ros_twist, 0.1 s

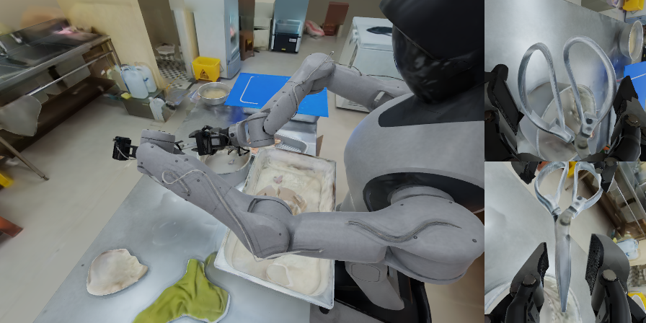R 609 73 279, 91 28 -31, 41 -58 70, 39. L 716 127 268, 59 -52 -62, 11 -71 69, 95. Camera 252 495 773, 25 -62 -75, -93 -38 0

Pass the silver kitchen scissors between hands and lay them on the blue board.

right_twist: {linear: {x: 0.000, y: 0.000, z: 0.000}, angular: {x: 0.00, y: 0.00, z: 0.00}}
right_gripper: {position: 0.000}
left_twist: {linear: {x: 0.000, y: 0.000, z: 0.000}, angular: {x: 0.00, y: 0.00, z: 0.00}}
left_gripper: {position: 0.054}
